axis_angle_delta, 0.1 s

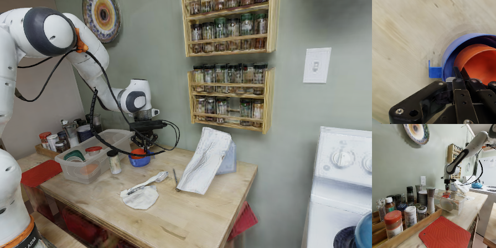R 575 85 57, -5 5 -100, -70 71 8, 3. Camera -72 -591 524, 78 52 -35, 52 -85 -8

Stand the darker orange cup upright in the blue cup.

position: 0.0 0.0 0.0; rotation: -0.04 0.94 0.35 0.2; gripper: 0.2
